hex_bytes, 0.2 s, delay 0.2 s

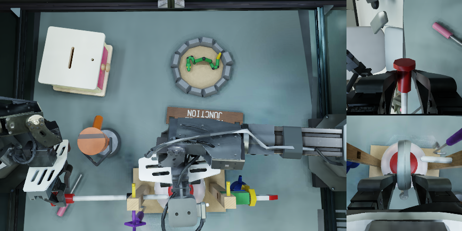R 13 670 -61, 3 91 -41, -100 0 -8, 23. L -243 684 -102, 1 65 -76, -1 76 65, 18. Camera 858, 0 99 12, 100 0 0

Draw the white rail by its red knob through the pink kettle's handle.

8058007FC800800800FFF800800800800800800FFF
